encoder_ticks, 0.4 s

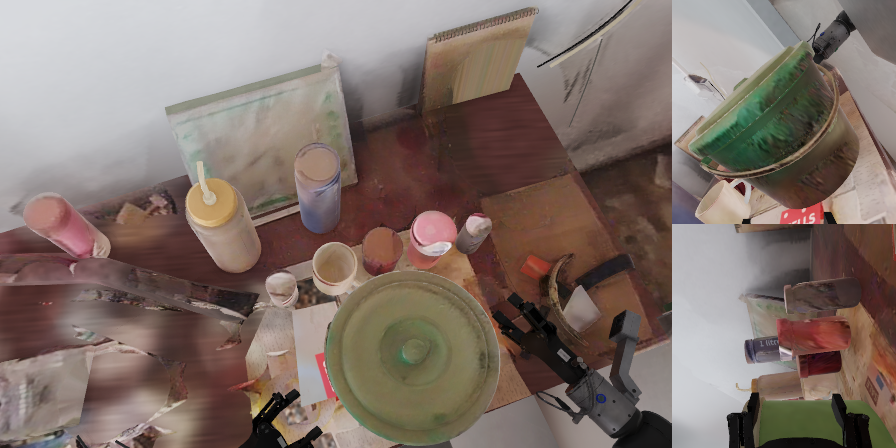R joints -67 16 26 -120 113 32 26, 257 -283 112, 93 36 -7, -11 9 -99, 69. L joints -5 75 67 -111 16 -38 16, 224 76 75, 31 -94 -14, -75 -15 -64, 70. Camera 179 38 933, 35 -13 -93, -35 -94 0
1287,2230,2343,680,3331,2414,2343,69,1996,2898,2815,785,2227,1620,2229,70

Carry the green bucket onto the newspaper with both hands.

done
